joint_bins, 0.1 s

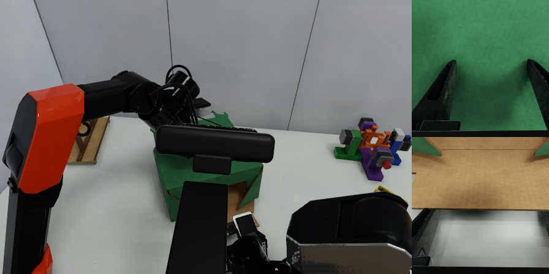R joints 73 114 -11 -72 -41 21, 202 -49 8, 81 41 -42, 45 -89 -2, 94. L joints -38 112 -106 51 -1 4, 342 66 137, 36 -32 -88, -66 -75 0, 69. Camera -154 -37 593, 77 10 -63, 13 -99 0

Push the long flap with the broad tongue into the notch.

128 116 122 147 128 128 254 128 128 128 128 128 128 189
